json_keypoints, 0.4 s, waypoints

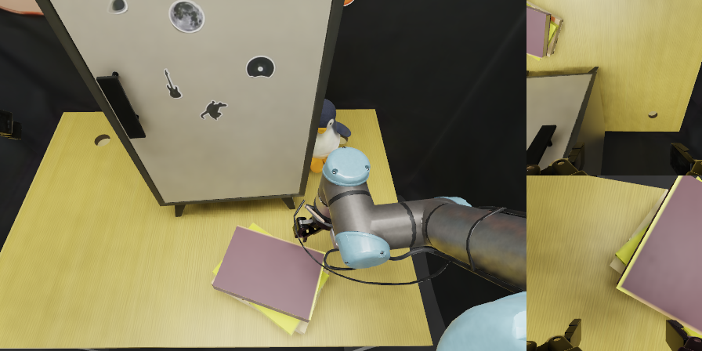R 391 -140 152, 0 0 -100, -18 98 0, 88. L 370 382 577, 49 -1 -87, 0 100 -1, 87. Camera 83 -2 918, 53 1 -84, 1 -100 -1
{"right": {"points": [391.7, -140.3, 272.1, 400.8, -193.3, 152.1, 381.9, -87.4, 152.1]}, "left": {"points": [312.0, 383.3, 682.2, 370.2, 435.6, 576.7, 370.3, 328.7, 577.9]}}

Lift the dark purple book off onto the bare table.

{"right": {"points": [390.7, -139.6, 269.5, 399.6, -193.0, 149.7, 380.4, -87.1, 149.4]}, "left": {"points": [363.0, 295.3, 600.7, 414.0, 338.7, 487.5, 405.7, 231.6, 493.9]}}
